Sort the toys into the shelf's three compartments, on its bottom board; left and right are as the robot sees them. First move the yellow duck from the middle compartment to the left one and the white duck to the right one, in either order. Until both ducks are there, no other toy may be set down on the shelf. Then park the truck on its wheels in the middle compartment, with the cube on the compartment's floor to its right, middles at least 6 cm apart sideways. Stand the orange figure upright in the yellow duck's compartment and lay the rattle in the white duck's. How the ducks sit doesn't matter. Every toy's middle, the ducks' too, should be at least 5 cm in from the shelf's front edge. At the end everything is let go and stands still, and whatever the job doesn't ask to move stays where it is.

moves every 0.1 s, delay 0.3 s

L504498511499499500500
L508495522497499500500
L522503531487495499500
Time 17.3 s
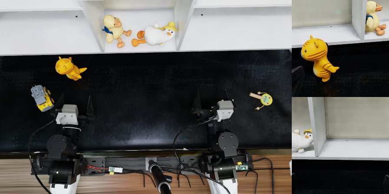C576 R558674302497500600600500503092 L441680299506506600600507494092

L531502534481491497500
L538488539482485496483
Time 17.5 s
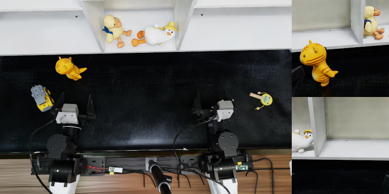C576 R558674302497500600600500503092 L442679301507504600599507493092

L535479544483479495483
L534480549483477494478
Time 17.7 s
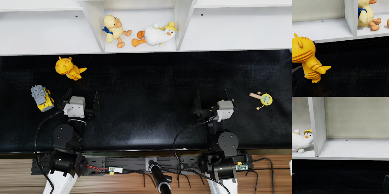C576 R558674302497500600600500503092 L451685307511522597599507487092

L534479553484477492485
L535478556485478490482
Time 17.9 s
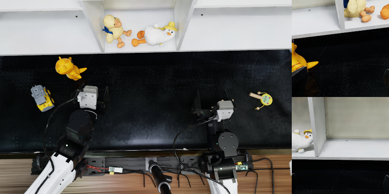C576 R558674302497500600600500503092 L458685311508533594599507489079

L539478559486480489488
L535480551492484489495
